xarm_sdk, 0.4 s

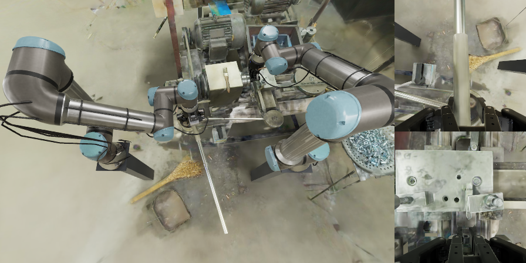R 414 -264 924, -1 0 -100, -99 -16 1, 14. L 170 63 900, 0 0 -100, -26 97 0, 41. Camera -237 12 1846, 34 2 -94, 1 -100 -2
right.set_servo_cartesian([414.2, -263.6, 924.3, 179.4, -0.1, -80.7])
right.set_gripper_position(140)
left.set_servo_cartesian([170.4, 62.7, 900.1, 179.9, 0.1, -165.0])
left.set_gripper_position(395)

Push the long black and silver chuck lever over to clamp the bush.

right.set_servo_cartesian([414.3, -263.6, 924.2, 179.4, 0.0, -80.7])
right.set_gripper_position(3)
left.set_servo_cartesian([164.3, 91.5, 900.5, 179.9, 0.1, -171.4])
left.set_gripper_position(392)
